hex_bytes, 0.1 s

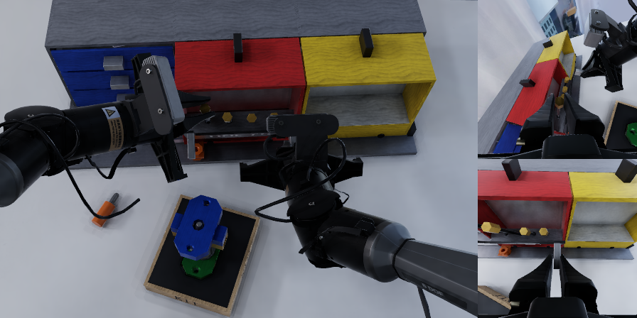R 82 647 374, -4 61 79, 100 0 5, 10. L -45 562 386, 78 41 48, 29 44 -85, 14. Camera 755, 0 88 48, 100 0 0

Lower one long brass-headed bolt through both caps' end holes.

800800800800800800FFF86E7F47DC8867B87BCFFF
